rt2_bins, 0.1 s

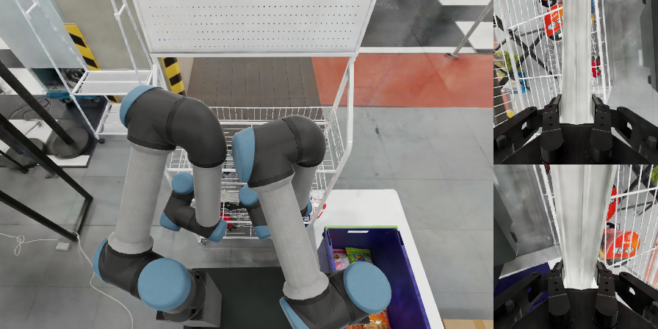R 404 -37 709, 32 -29 -90, 92 -13 37, 38. L 417 232 778, 36 -10 -93, -92 13 -37, 38. Camera -112 37 1817, 54 2 -84, 1 -100 -1

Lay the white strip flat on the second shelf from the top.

0 132 128 129 125 125 129 254 131 128 126 125 125 128 254
